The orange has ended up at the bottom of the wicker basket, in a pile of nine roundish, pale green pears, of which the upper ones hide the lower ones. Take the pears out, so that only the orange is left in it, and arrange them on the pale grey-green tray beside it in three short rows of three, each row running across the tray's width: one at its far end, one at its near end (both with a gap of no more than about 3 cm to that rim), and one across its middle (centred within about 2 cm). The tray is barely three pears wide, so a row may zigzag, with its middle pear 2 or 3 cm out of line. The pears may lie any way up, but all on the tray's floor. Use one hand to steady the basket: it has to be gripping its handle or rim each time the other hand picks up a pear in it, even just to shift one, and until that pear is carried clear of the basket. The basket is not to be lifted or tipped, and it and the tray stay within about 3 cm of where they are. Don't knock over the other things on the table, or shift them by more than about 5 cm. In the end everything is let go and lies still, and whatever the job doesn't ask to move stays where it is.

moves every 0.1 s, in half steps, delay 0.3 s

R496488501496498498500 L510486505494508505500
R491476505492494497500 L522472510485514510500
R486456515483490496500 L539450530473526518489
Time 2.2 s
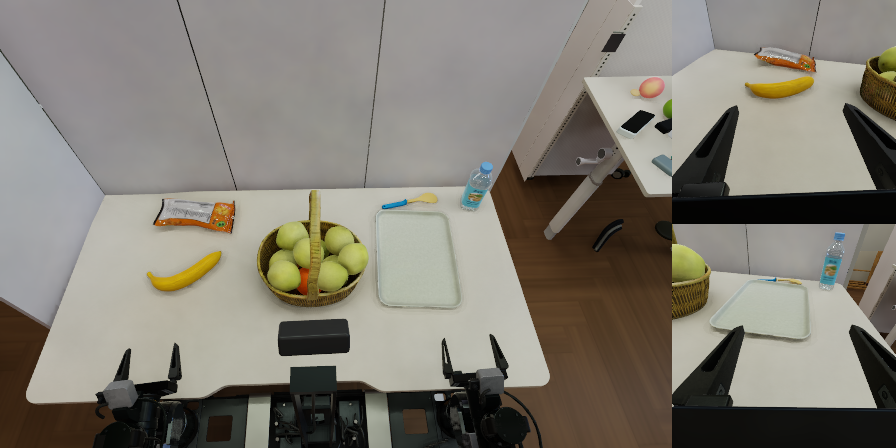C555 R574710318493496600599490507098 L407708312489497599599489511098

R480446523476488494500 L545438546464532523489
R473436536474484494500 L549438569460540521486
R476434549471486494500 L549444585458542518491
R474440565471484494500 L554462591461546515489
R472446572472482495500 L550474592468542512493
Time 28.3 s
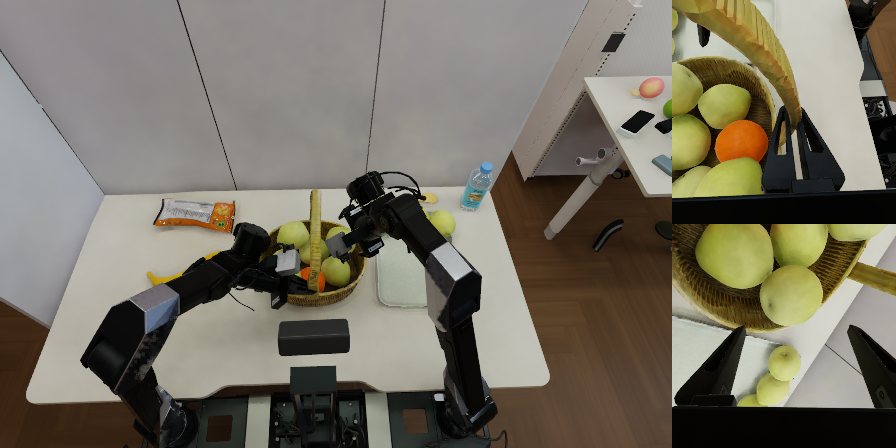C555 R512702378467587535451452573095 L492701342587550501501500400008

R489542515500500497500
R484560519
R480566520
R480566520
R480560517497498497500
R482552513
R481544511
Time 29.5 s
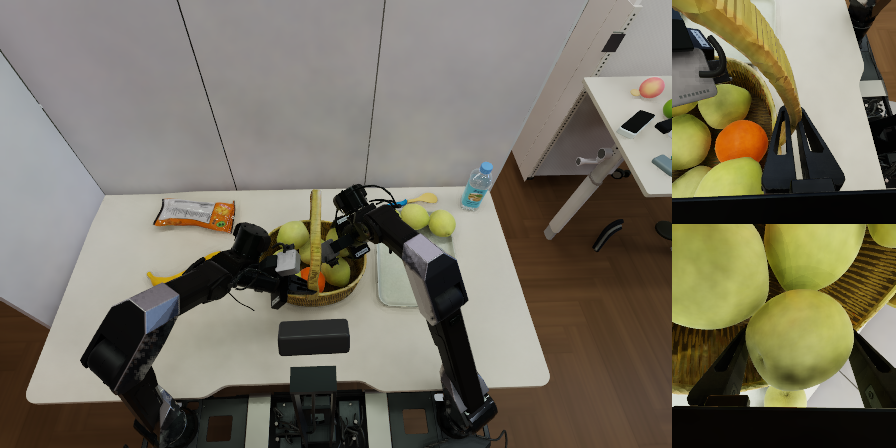C555 R506722386469588535450453573080 L492701342587550501501500400008

R497500497500500500476
R497500497
hold
hold
R498484494500496503490
R499470490501494504490
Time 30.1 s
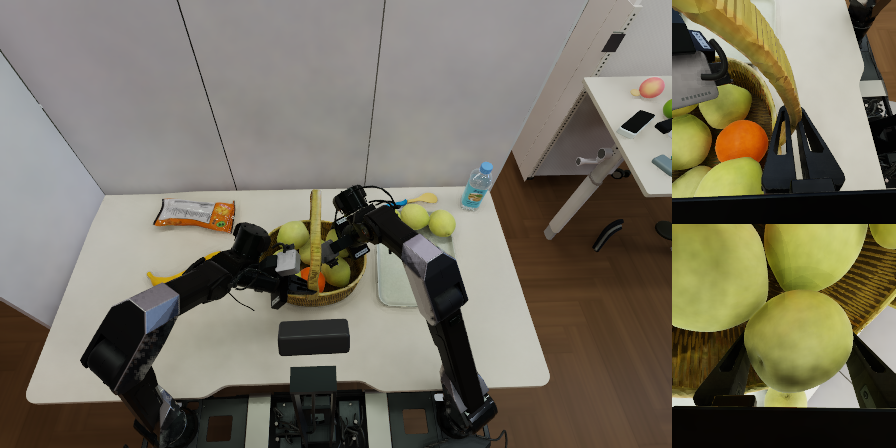C555 R506722386469588535450453573077 L492701342587550501501500400008

R511448485502494509490
R524430485505496512490
R554434486501502510490
R579446490497508508490
R598472495487510503490
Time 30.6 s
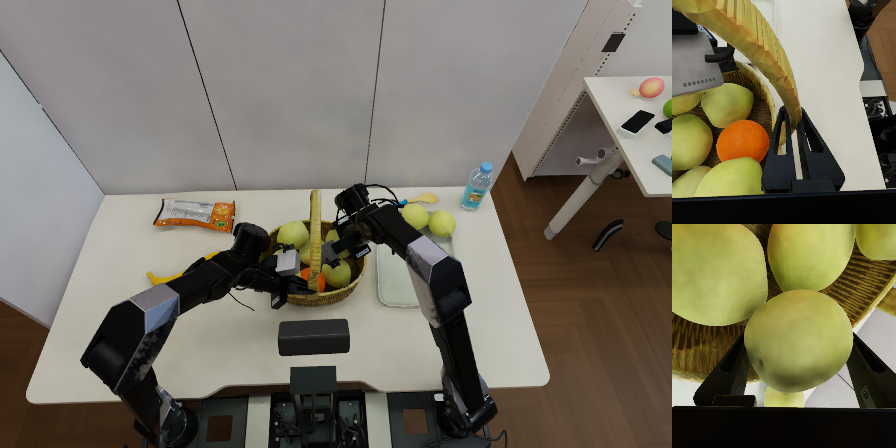C555 R506717383465587533449452571077 L492701342587550501501500400008

R607490498480512501490
R607518508470510499490
R602536515462506499490
R579546519466506497490
R559544520473506499490
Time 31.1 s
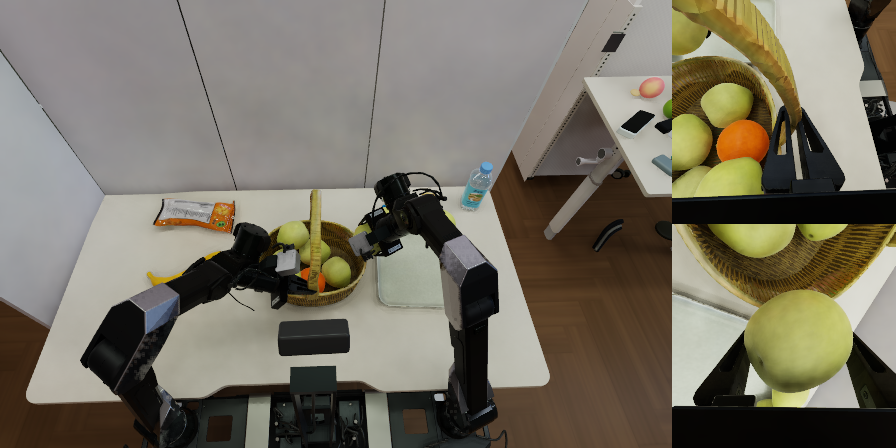C555 R525709379462589526454458578077 L492701342587550501501500400008

R530522511487502500490
R512504508
R503496503
R503498503
hold
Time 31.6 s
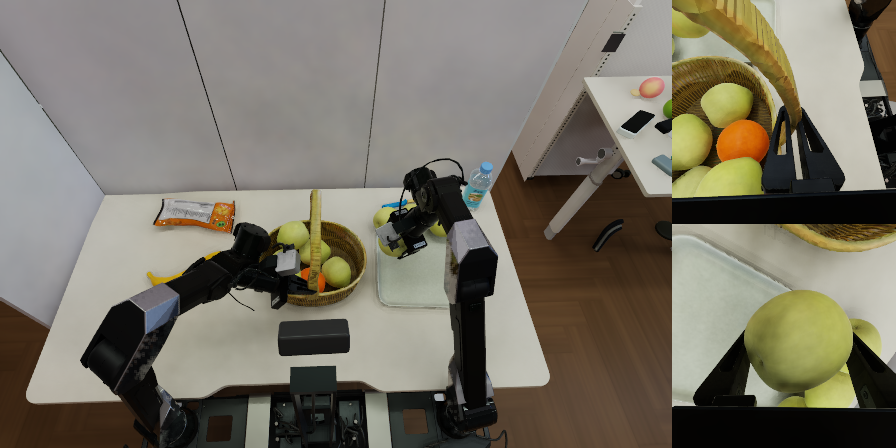C555 R539717382464593507456477587077 L492701342587550501501500400008

hold
hold
R504520505
R505544506
R506558500
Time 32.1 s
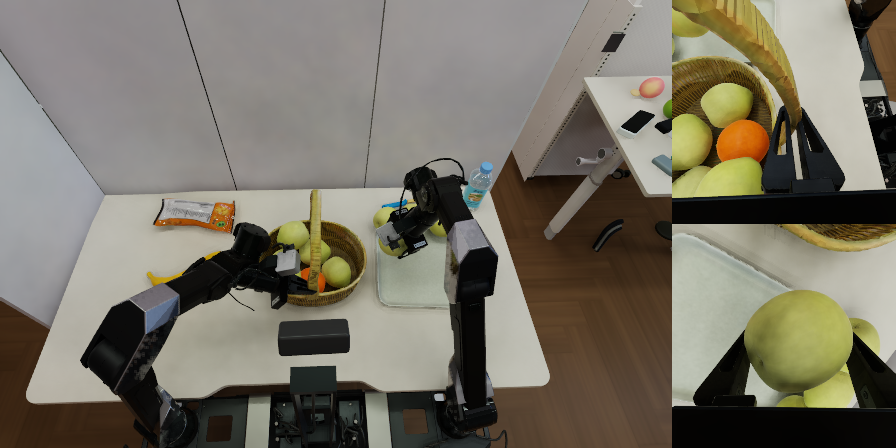C555 R539717382464593507456476586077 L492701342587550501501500400008

R505556496
R502546496
R502540496
R502524499500500500514
R502508499500500500511
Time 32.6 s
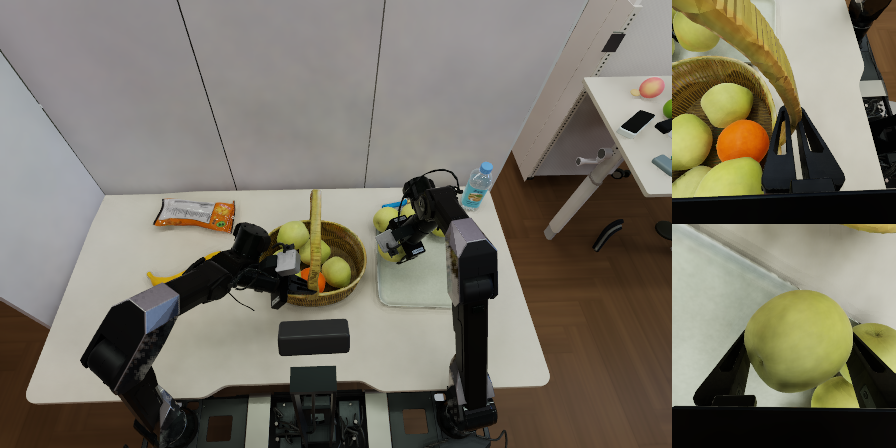C555 R540727383464593507456476586077 L492701342587550501501500400008

R504484499500500500508
R510468497
R510446497498508501500
R508430493496514501500
R488430489494528502500
